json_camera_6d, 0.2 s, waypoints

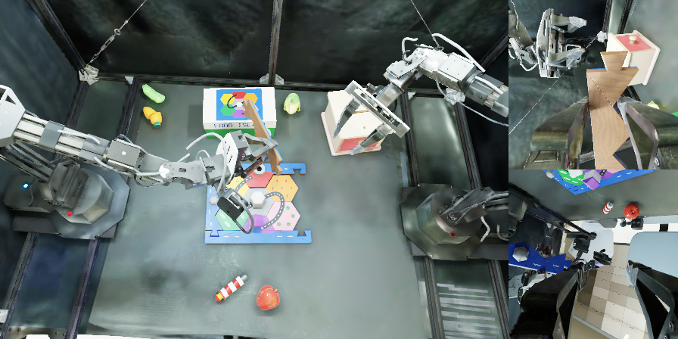R 194 -57 722, -62 71 33, 75 66 -3, 44. L 31 -42 699, 88 -20 43, -28 49 82, 29. Camera 890, 1 -41 -91
{"right": {"position": [0.194, -0.057, 0.722], "rotation": [0.244, -0.228, 0.943, 0.749, 0.662, -0.034], "gripper": 0.044}, "left": {"position": [0.031, -0.042, 0.699], "rotation": [0.376, 0.847, -0.377, -0.285, 0.492, 0.823], "gripper": 0.029}}

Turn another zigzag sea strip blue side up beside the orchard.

{"right": {"position": [0.181, -0.064, 0.724], "rotation": [0.218, -0.116, 0.969, 0.690, 0.720, -0.070], "gripper": 0.041}, "left": {"position": [0.031, -0.041, 0.700], "rotation": [0.374, 0.848, -0.376, -0.285, 0.491, 0.823], "gripper": 0.000}}
